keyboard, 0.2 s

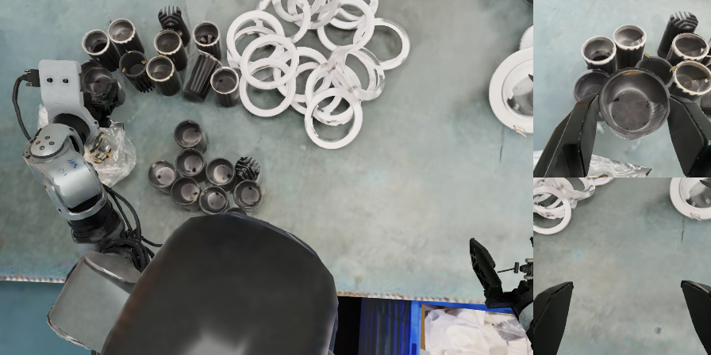R 306 541 25, -5 61 79, 100 6 1, 75. L -262 605 277, 6 52 85, 100 0 -7, 46. Camera 734, 0 98 21, 100 0 0

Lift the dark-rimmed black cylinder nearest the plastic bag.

R> a1 x1 L> d13 r13 s3 i1 e7 x16
